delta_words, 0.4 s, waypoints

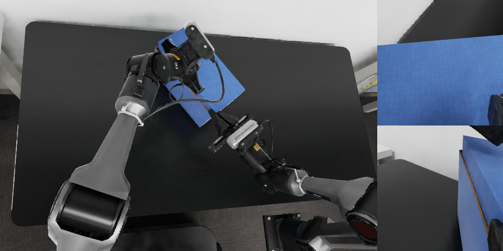R 240 672 217, -64 17 75, 76 -4 65, 2. L 178 624 323, 60 67 43, 58 0 -82, 0. Camera 850, 24 94 25, 97 -25 0

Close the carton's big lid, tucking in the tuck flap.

R right 10 down 1 away 8 tipnear 3 tipleft 2 close 2 L right 1 down 21 away 3 tipnear 1
